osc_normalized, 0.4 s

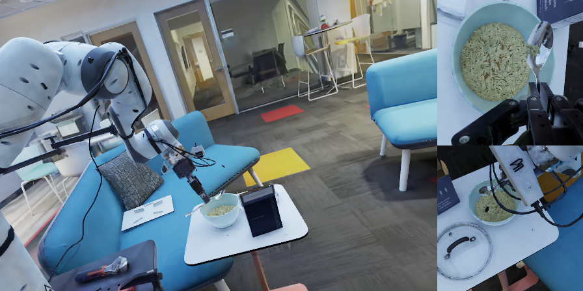R 400 414 118, 27 -48 -84, -10 -88 47, 5. Camera 362 -460 601, 15 93 -32, 93 -24 -28

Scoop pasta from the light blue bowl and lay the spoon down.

[0.003, -0.001, -0.002, 0.000, 0.000, 0.000, 1.00]
